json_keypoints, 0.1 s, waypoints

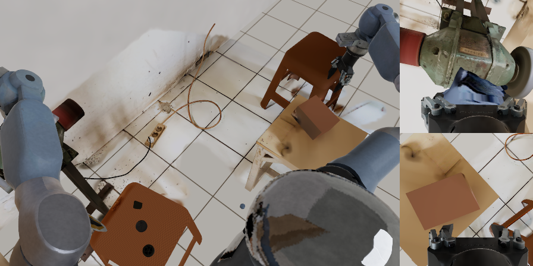R 166 -803 697, 7 7 -100, 71 -71 0, 70. L 808 119 857, 55 19 -81, -31 95 0, 88. Camera 80 151 1594, 33 -42 -84, -78 -62 0
{"right": {"points": [157.4, -810.8, 816.4, 134.5, -771.0, 696.8, 198.0, -834.5, 697.1]}, "left": {"points": [741.3, 97.0, 954.1, 791.1, 170.5, 857.0, 824.7, 67.8, 856.5]}}

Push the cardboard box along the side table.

{"right": {"points": [158.3, -810.6, 816.6, 135.4, -770.4, 697.3, 198.3, -833.5, 697.2]}, "left": {"points": [740.6, 97.9, 963.5, 791.3, 169.7, 866.0, 824.0, 68.6, 866.5]}}
